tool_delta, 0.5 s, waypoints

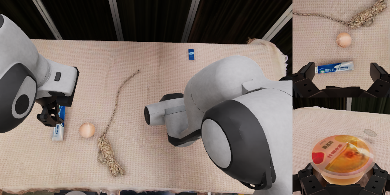R 298 813 282, 89 38 26, 28 0 -96, 70. L -242 547 187, -1 100 -3, -7 -3 -100, 85. Camera 841, 1 93 37, 100 -1 0

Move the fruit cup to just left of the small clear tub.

R485502464499499501515
